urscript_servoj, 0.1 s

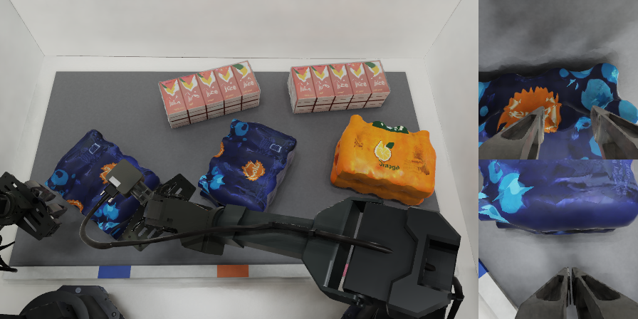R joints 66 24 13 -18 27 29, 222 164 129, 29 37 -88, 80 -61 1, 0. L joints 36 -1 58 -44 32 -63, 246 378 98, 32 -20 -93, 68 73 8, 36. Camera 5 -2 852, 42 -1 -91, 0 -100 1
servoj([1.1529, 0.4242, 0.2349, -0.3229, 0.4691, 0.5087]) # right
rq_move(255) # right
servoj([0.6217, -0.0137, 1.0075, -0.7698, 0.5522, -1.0943]) # left
rq_move(120) # left

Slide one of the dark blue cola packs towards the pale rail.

servoj([1.1601, 0.4045, 0.2179, -0.3214, 0.4756, 0.5112]) # right
servoj([0.6273, -0.1262, 0.9867, -0.7027, 0.6875, -0.7582]) # left
rq_move(255) # left
